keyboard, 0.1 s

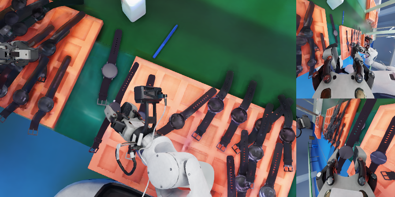R -84 1052 172, -58 50 64, 71 70 9, 45. L -278 951 289, 83 53 17, 56 -79 -25, 40. Camera 1181, 0 98 19, 100 0 0

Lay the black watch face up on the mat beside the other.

R> a14 f7 k2 q2 l5 x11 L> a3 r2 w2
